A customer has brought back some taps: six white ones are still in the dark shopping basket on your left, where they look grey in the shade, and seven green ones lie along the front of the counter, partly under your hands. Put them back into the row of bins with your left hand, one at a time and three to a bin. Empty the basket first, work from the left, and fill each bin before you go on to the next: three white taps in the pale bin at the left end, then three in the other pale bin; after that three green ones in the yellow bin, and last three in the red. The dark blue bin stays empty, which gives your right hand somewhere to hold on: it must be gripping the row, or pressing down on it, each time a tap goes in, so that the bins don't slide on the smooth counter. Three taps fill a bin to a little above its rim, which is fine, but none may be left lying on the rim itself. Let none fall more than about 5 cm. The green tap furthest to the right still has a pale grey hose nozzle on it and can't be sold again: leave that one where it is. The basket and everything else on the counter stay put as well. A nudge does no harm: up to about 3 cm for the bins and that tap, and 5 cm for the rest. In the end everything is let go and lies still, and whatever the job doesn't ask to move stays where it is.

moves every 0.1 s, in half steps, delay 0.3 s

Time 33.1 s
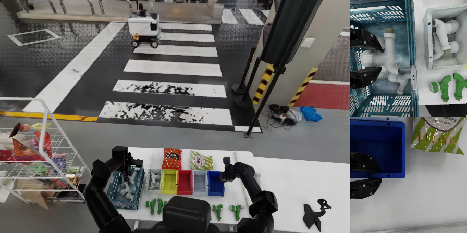C546 R598832397502598518600499496010e612736318 L417811394499598479490479403038e410702334

L531446506
L510480506
hold
hold
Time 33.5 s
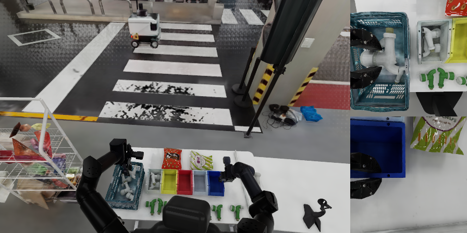C546 R598832397502598518600499496010e612736318 L423793395502598478492479403038e406693332

hold
L527500503499500498490
L553502505497500495490
L575506506498500492490
L571510504499500494490
L571512504497500495490
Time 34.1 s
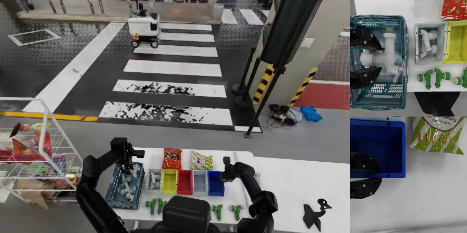C546 R598832397502598518600499496010e612736318 L428793395504597477493478403038e408692333

L574512505497500495490
L568518508499500494490
L566524507499500494490
L558538504497498495490
